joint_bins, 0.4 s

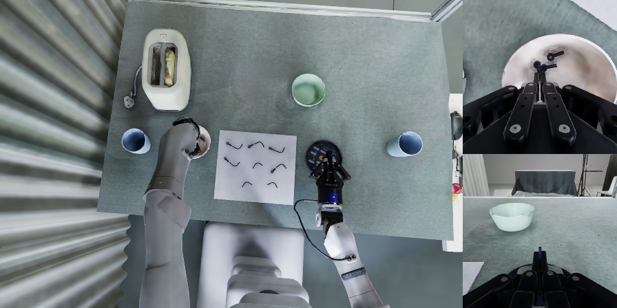R joints -6 -4 24 -71 74 20 -10, 466 -178 60, 99 -2 -17, -2 -100 0, 4. L joints -69 11 -144 -21 3 -38 -26, 504 282 18, 10 5 -99, -87 -48 -12, 5. Camera 298 130 1049, 15 1 -99, 6 -100 0

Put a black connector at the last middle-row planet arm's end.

128 128 128 128 128 128 128 0 103 142 127 77 127 151 124 5
